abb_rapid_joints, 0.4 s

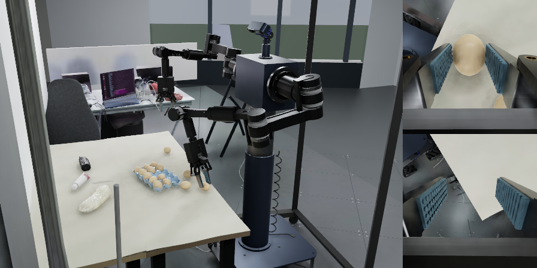R joints 9 8 -98 92 99 -44, 378 -497 204, 0 -1 -100, 87 -50 0, 56. L joints 13 95 -47 105 -103 13, 382 177 37, -15 34 -93, 91 42 0, 38. Camera 941 1678 867, -32 -88 -34, -94 34 0
T_ROB_R: MoveAbsJ [9.4,8.4,-98.2,92.4,99.2,-43.6], vmax, fine, tool0;
T_ROB_R: g_MoveTo 56.3;
T_ROB_L: MoveAbsJ [12.9,94.6,-46.9,105.2,-103.3,13.3], vmax, fine, tool0;
T_ROB_L: g_MoveTo 38.1;

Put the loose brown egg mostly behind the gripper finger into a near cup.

T_ROB_R: g_MoveTo 58.4;
T_ROB_L: MoveAbsJ [10.3,94.0,-48.3,102.8,-104.7,13.4], vmax, fine, tool0;
T_ROB_L: g_MoveTo 33.9;
